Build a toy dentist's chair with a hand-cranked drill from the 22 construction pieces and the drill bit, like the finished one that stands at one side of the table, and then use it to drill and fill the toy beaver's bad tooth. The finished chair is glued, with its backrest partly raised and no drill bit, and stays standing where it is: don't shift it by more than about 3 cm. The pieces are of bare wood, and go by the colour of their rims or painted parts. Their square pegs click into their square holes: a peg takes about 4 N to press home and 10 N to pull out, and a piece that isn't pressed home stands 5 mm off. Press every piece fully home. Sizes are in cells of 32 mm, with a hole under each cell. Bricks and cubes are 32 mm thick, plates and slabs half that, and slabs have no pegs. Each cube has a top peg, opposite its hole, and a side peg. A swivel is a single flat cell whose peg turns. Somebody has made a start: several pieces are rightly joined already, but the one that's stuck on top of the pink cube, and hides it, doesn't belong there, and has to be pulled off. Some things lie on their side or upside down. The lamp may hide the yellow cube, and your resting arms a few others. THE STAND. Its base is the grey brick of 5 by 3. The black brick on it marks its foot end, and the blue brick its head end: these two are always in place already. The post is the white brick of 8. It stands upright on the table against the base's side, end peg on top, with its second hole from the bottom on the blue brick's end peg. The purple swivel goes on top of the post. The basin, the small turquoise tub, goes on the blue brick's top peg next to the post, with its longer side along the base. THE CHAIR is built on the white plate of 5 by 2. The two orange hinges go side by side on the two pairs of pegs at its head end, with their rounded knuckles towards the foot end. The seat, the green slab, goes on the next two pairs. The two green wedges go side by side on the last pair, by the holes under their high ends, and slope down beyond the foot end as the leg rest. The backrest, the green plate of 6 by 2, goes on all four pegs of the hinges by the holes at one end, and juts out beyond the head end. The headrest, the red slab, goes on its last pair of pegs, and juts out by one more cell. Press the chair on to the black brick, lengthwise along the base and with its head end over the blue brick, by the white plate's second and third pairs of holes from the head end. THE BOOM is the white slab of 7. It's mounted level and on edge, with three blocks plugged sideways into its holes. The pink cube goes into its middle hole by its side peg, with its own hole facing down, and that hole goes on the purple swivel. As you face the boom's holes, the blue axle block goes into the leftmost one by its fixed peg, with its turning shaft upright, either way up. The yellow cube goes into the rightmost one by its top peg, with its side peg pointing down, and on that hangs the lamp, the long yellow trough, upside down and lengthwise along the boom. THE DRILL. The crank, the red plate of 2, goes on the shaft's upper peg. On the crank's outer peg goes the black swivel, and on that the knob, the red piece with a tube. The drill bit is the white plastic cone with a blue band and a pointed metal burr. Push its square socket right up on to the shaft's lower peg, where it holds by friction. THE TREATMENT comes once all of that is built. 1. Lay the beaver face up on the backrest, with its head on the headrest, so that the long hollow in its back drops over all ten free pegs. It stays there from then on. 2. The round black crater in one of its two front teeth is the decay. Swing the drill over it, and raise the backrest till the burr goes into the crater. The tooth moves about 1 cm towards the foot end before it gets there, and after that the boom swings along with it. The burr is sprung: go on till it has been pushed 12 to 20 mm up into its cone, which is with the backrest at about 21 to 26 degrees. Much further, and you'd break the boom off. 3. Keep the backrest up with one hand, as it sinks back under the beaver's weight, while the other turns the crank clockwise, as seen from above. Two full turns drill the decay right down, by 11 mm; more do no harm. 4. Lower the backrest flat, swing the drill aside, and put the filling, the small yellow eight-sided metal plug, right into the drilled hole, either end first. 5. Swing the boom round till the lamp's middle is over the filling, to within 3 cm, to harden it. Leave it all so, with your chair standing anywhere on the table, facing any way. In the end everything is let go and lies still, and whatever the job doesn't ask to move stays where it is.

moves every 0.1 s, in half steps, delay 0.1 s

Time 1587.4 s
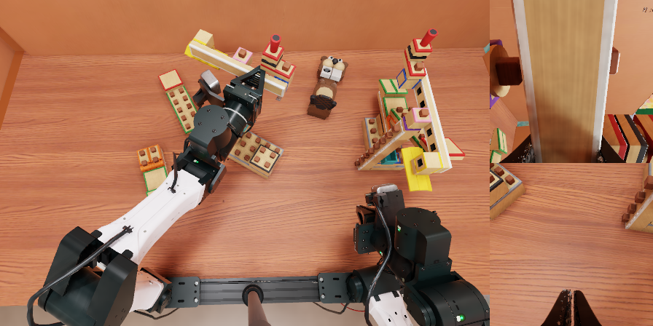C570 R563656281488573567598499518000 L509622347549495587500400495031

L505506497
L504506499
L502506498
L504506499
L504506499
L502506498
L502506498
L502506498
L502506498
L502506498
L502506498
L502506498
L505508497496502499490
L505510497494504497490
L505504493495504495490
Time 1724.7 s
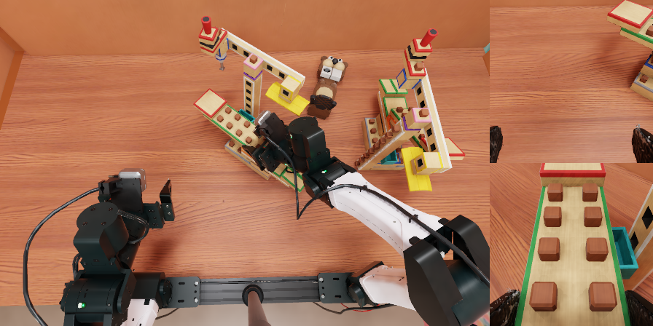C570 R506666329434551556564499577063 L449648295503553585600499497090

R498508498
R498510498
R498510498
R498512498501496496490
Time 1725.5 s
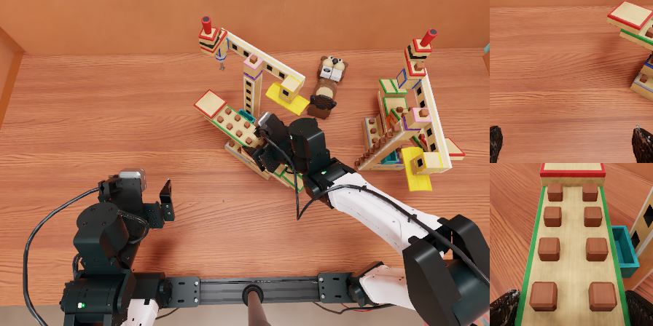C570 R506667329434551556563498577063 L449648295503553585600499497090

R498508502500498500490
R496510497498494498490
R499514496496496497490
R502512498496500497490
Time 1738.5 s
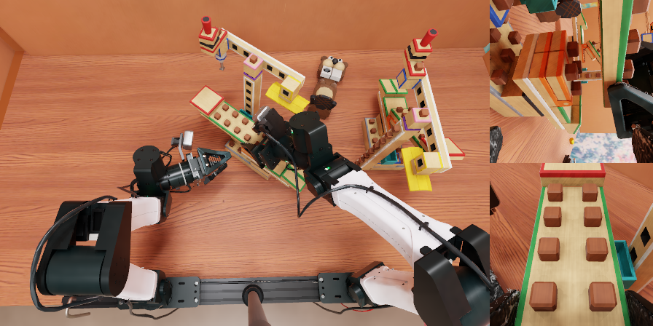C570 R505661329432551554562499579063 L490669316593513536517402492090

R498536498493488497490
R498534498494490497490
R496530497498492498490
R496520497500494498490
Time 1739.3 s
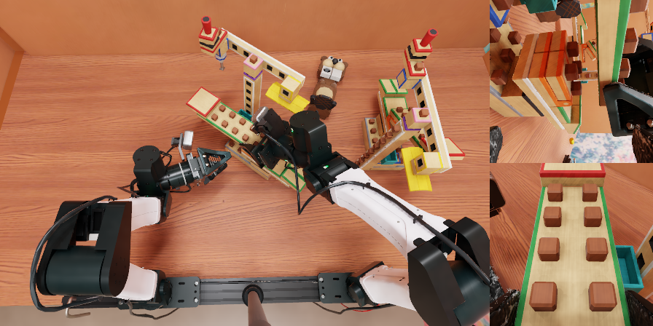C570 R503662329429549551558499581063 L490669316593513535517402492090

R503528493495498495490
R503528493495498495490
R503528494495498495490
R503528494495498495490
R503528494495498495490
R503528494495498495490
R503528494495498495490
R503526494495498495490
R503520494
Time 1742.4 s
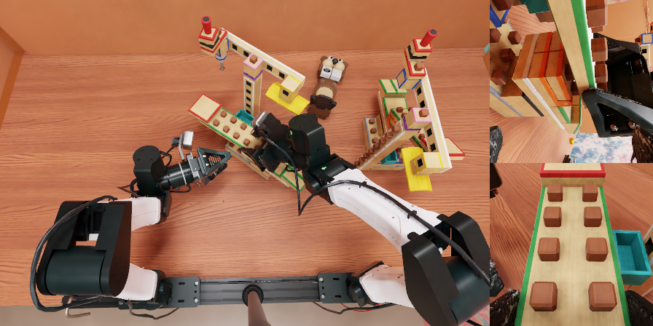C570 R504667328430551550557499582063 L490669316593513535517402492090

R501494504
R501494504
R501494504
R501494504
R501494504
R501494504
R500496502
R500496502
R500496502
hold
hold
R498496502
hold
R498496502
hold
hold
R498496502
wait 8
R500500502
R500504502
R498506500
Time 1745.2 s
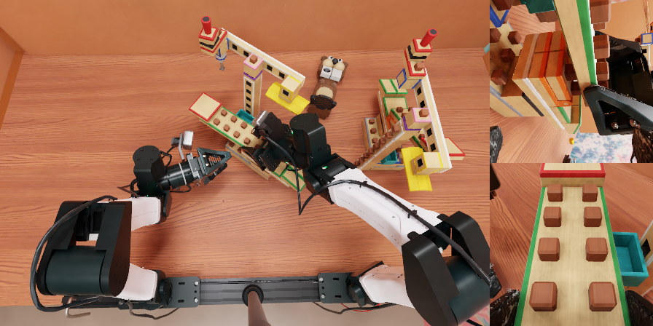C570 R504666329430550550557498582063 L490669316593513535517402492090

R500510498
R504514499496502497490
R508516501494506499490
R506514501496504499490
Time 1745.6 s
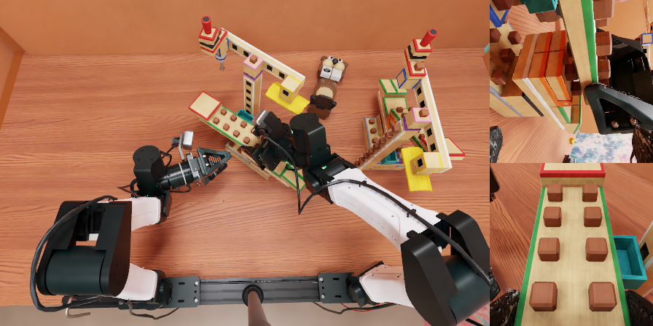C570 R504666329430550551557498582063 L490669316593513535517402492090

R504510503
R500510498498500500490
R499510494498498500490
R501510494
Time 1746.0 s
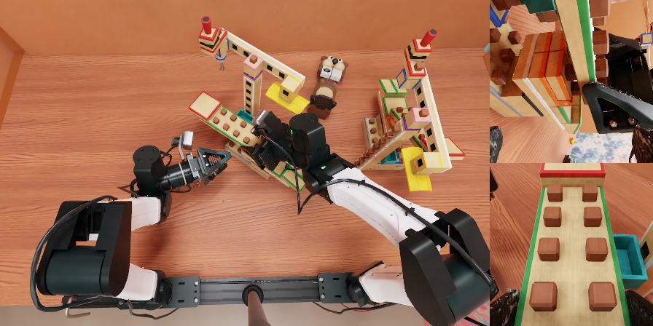C570 R504666330430550551558498582063 L490669316593513535517402492090

R503514494496502497490
R503512494
R503510494
R505510497
R505510497
R505510497
R505510497
R505510497
R505510497
R503508496
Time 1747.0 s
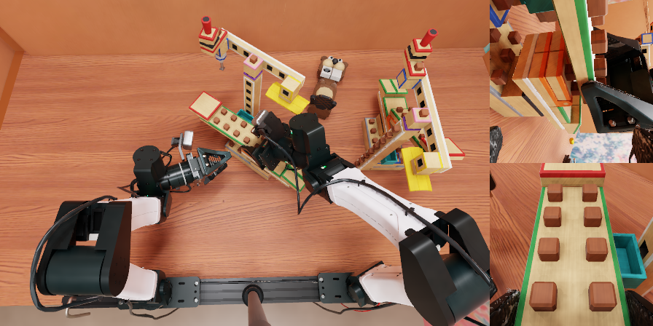C570 R504667330430550551558498581063 L490669316593513535517402492090

R501506496
R501506496
R501506496
R501506496
R501506496
R501506496
R501506496
R501506496
R501506496
R501506496
R501504496
R501504496
R501504496
R501504496
R501504496
R501504496
R501504496
R500504498
R505512493494500497490
R510520490491502494490
R512522488489502494490
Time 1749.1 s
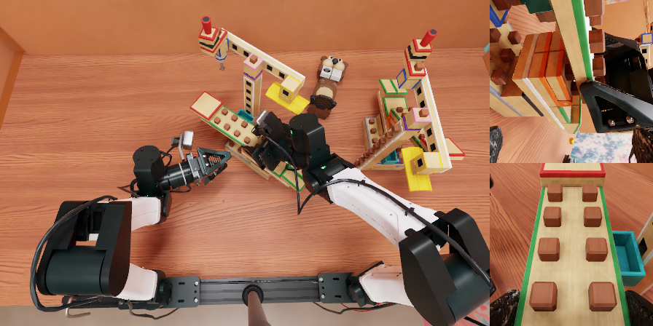C570 R505667330431551551559498581063 L490669316593513535517402492090

R512522490491502494490
R511524494491502494490
R511526494493502493490
R511526494495500493490
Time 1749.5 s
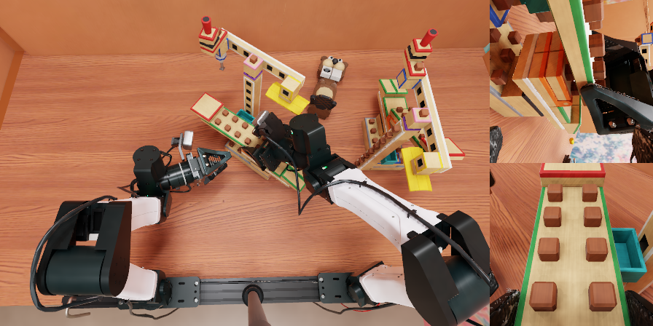C570 R505667329431551551559499581063 L490669316593513535517402492090

R509530494491502496490
R510532492486504497490
R512536490485504495490
R514540488485504493490
R514540490489502492490
R514538492494500489490
R514538492492502490490
R512538492489502494490
R512538490489502494490
R512538492489502494490
R512538490489502494490
R512538490489502494490
R512538490489502494490
R512538490489502494490
R512538490489502494490
R512538492489502494490
R510526492491502494490
R509516494491502494490
R507504495493502497490
R505492497496502497490
R502482502
R499470506500500500490
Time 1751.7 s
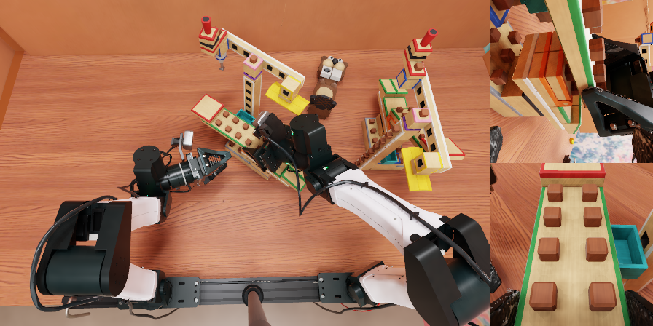C570 R505667328431553550559500581063 L490669316593513535517402492090

R495460507504500503490
R492452509507500505490
R492454511507500505490
R492454513509500506490
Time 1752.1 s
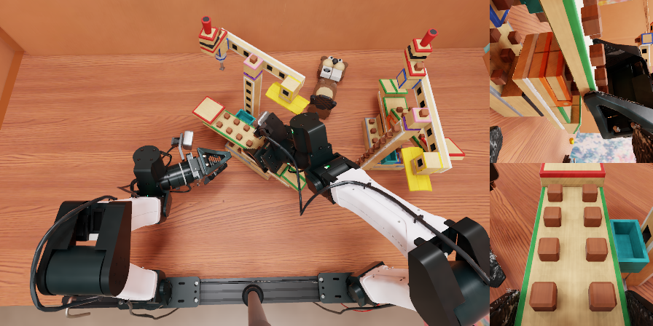C570 R506667327432555549559501581063 L490669316593513535517402492090

R491454515509500506490
R491454515509500506490
R491454515509500506490
R491454515509500506490
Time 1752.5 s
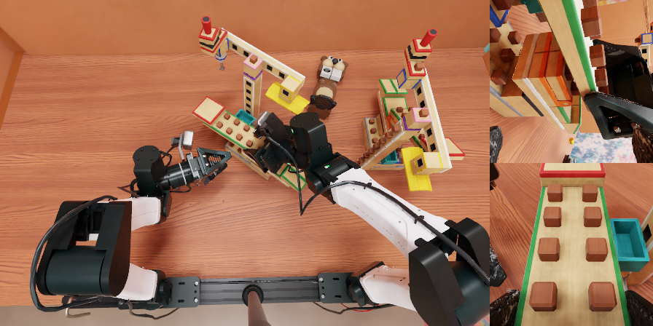C570 R506667327432556548559501581063 L490669316593513535517402492090

R491454515509500506490
R491454515511500506490
R491454515511500506490
R491456515509500506490
R491456515509500506490
R491454515511500506490
R491454515511500506490
R491454515511500506490
R491456515511500506490
R491454515511500506490
R491456515509500506490
R491456515509500506490
R491456515511500506490
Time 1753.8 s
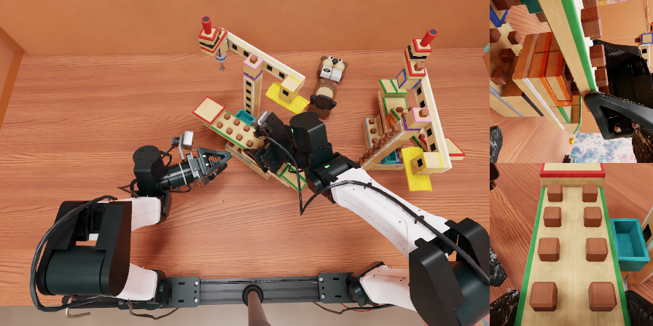C570 R506667327433556548559502581063 L490669316593513535517402492090

R491456515511500506490
R491456515511500506490
R491456515511500506490
R491456515511500506490
R491456515511500506490
R491456515511500506490
R492458513511500506490
R492464509509500506490
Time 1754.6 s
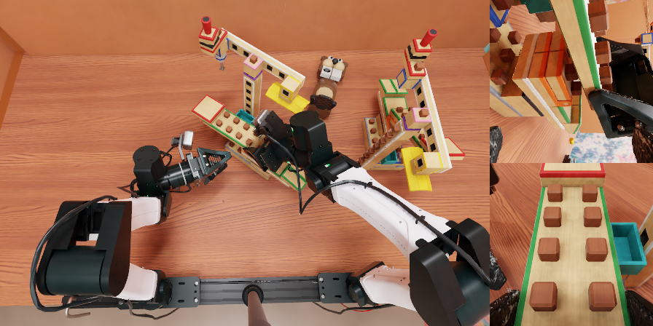C570 R506665328432555549559501581063 L490669316593513535517402492090

R495478505506500503490
R495488505
R495488505
R495490503
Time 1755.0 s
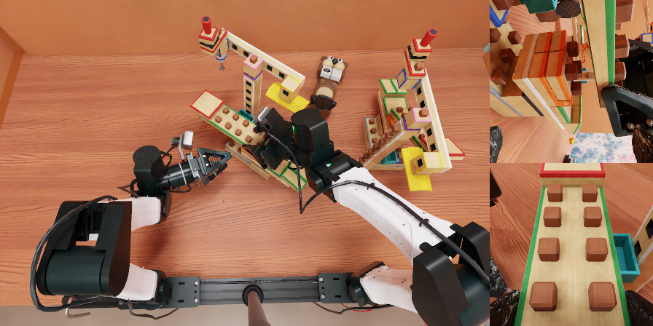C570 R505662329432553550559500580063 L490669316593513535517402492090

R495492503
R495492503
R498506500502498500490
R500520498500500500490
R501530496498500498490
R504546491493500497490
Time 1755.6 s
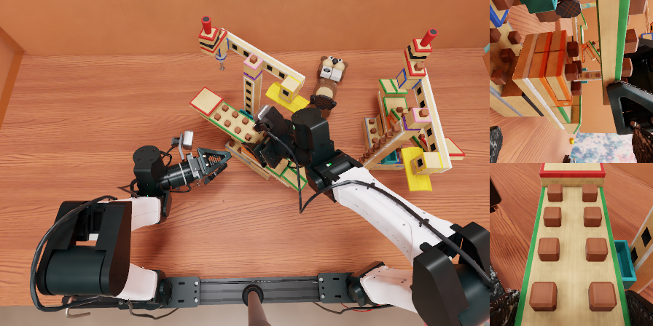C570 R505661330431551552560499580063 L490669316593513535517402492090

R507550487491500494490
R507554487493500495490
R506556491494500497490
R503544494496500497490
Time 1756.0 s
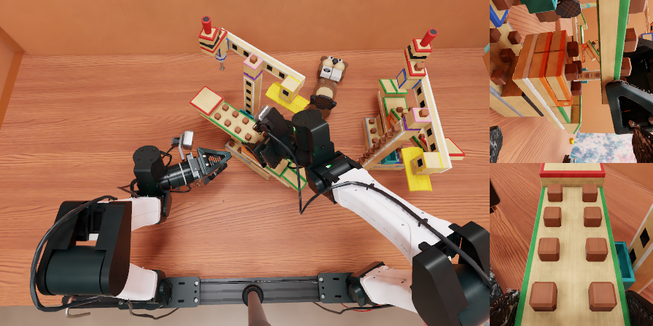C570 R505661330431549553560498580063 L490669316593513535517402492090

R500534498498500498490
R500528498
R503534494494500497490
R504540491493500497490
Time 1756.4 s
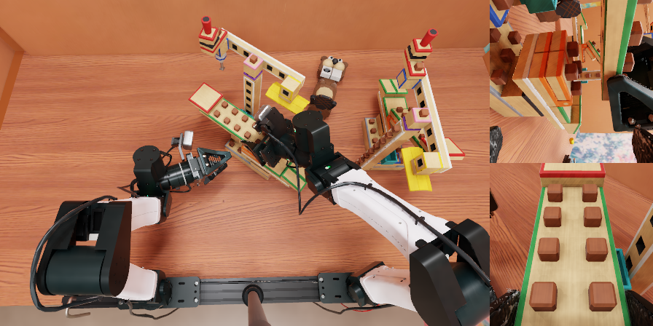C570 R505661331430547554560496580063 L490669316593513535517402492090

R504540491493500497490
R504542491491500494490
R504542489491500494490
R504542491491500494490
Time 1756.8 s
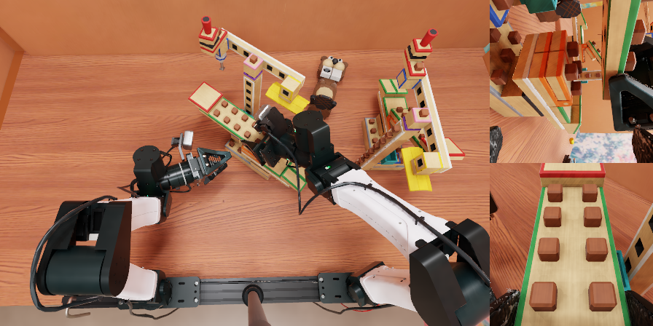C570 R505660331430546555560496580063 L490669316593513535517402492090

R504542491491500494490
R504542491491498494490
R504542489491498494490
R502542488491498494490
R504542489491498494490
R504542491491500494490
R504542489491498494490
R504542489491498494490
R504542491491498494490
R504542489491498494490
R502542488491498494490
R504542491491498494490
R504542489491498494490
R504542489491498494490
R502542488491498494490
R502542488491498494490
R504542491491500494490
R504542489491498494490
R505550487491498494490
R505556487491498494490
R505562485491498494490
R505558485491498494490
R505552485491498494490
R502534490491498494490
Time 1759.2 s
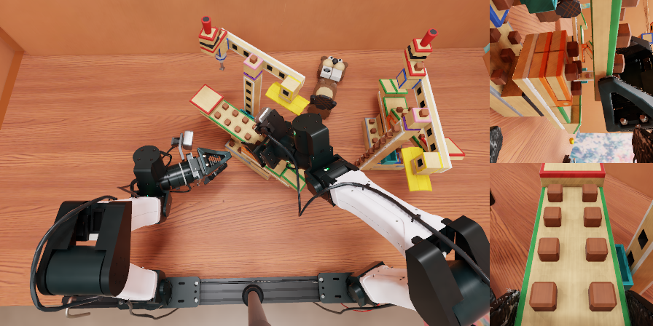C570 R505663330430546555560496580063 L490669316593513535517402492090

R501522492491498494490
R501520494493498497490
R498510500
R496506501
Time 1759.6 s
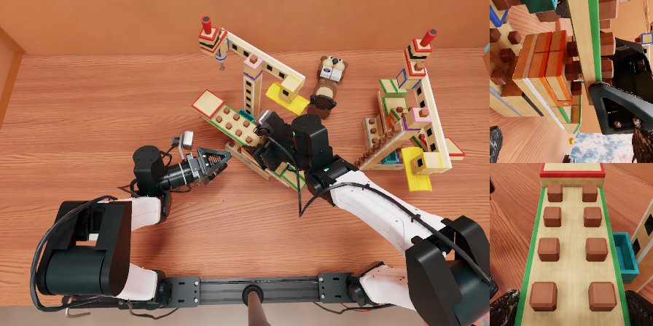C570 R506665329431550553560498580063 L490669316593513535517402492090

R496506501
R496506501
R496506501
R496506501
R498508500
R498508500
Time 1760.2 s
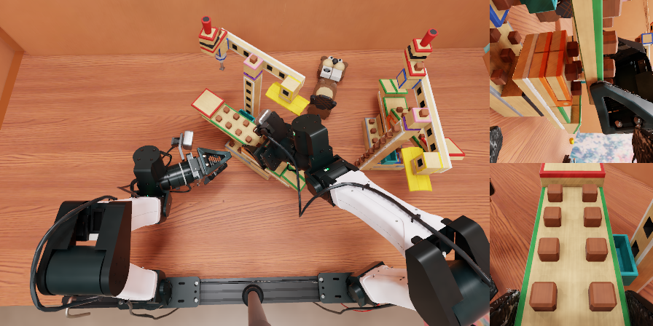C570 R505665330431549553560498580063 L490669316593513535517402492090

R498508500
R498506500
R498506500
R498506500
R498506500
R498506500
R498504500
R498506500
R498504500
hold
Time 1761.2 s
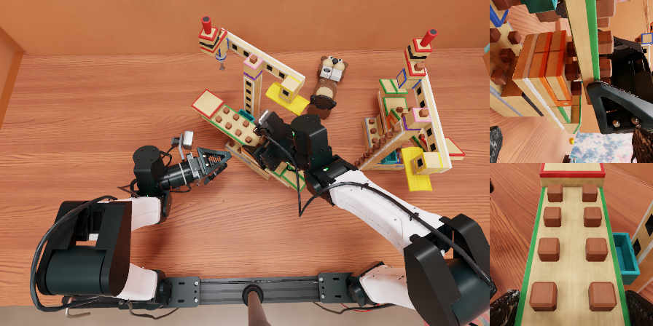C570 R505666330431550553560498580063 L490669316593513535517402492090

hold
hold
R498504498
R499504496498498498490
R499504496
R499502496
hold
R498500498
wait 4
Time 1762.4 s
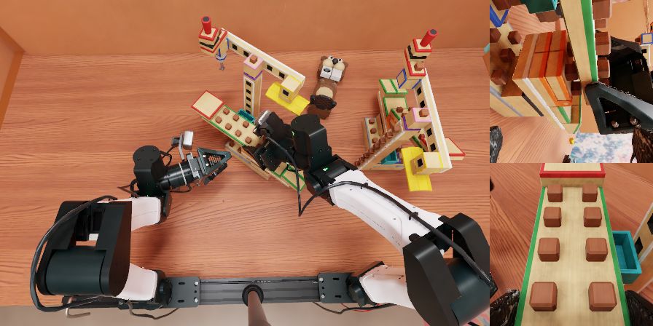C570 R505666329431550552560499580063 L490669316593513535517402492090

hold
hold
hold
hold
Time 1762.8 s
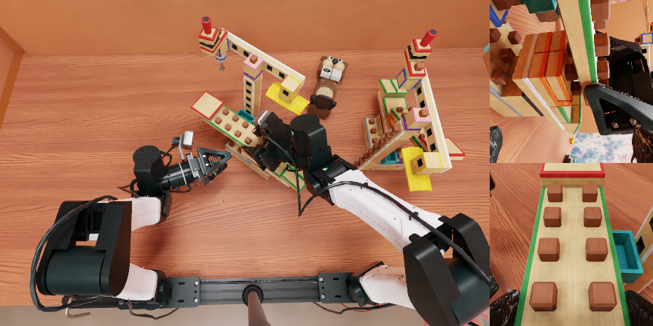C570 R505666329431551552560498580063 L490669316593513535517402492090

hold
R500502500
R502506500498502500490
R502506502
R502508502
R500508500
R500508498498500500490
R502508500498502500490
R506510503496506499490
R506514501496506499490
R506516501496506501490
R504518499496502499490
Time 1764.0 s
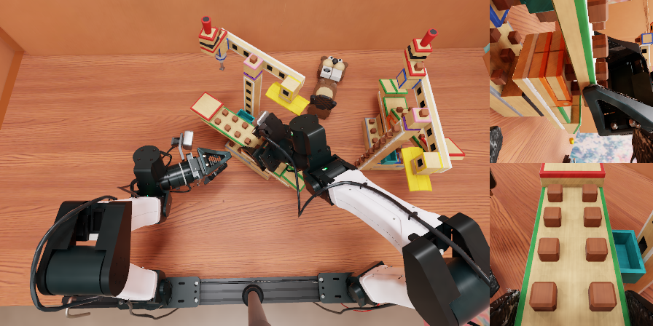C570 R505666329431551552559498581063 L490669316593513535517402492090

R503518494498500500490
R505520495496502499490
R509520496494502497490
R507516495496502497490
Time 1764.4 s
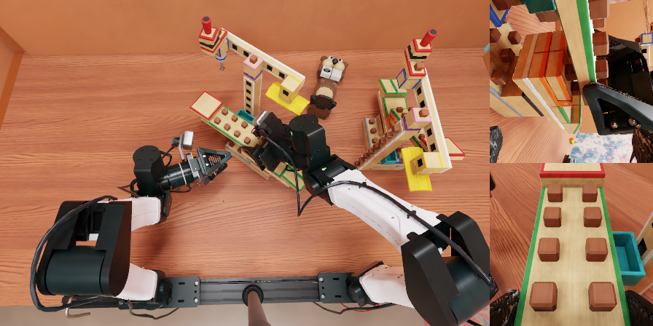C570 R505666329431550552559498581063 L490669316593513535517402492090

R504510499
R504508501
R504508501
R504508501
R504508501
R504508501
R504508501
R504508501
R504508501
R504506501
R504506501
R504506501
R502506500
R502506500
R502506500
R504506501
R502506500
R502506500
R504506501
R502506500
R502506500
R502506500
R502506500
R502506500
R502506500
R502506500
R504508499
R508510500498502498490
R508512500
R508512500
R508514500
R508514500499500496490
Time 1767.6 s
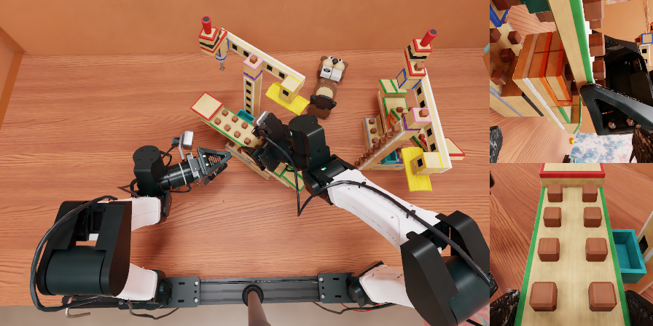C570 R505667329431551552559498580063 L490669316593513535517402492090

R507516495494502497490
R507518493490504500490
R509522494490504498490
R512526492489504496490
R511526494495502493490
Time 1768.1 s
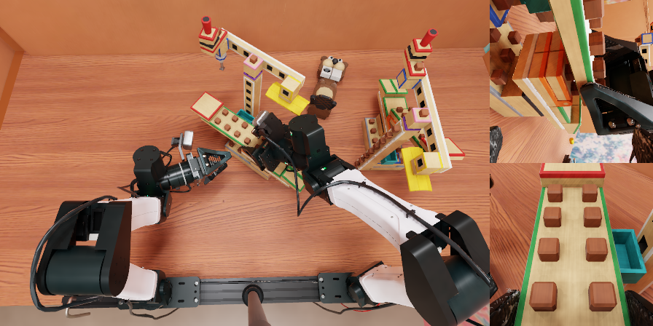C570 R505667329431551552560499580063 L490669316593513535517402492090

R513526494500500490490
R511526494497500493490
R509524494493502495490
R509526494493502497490
R509526494493502497490
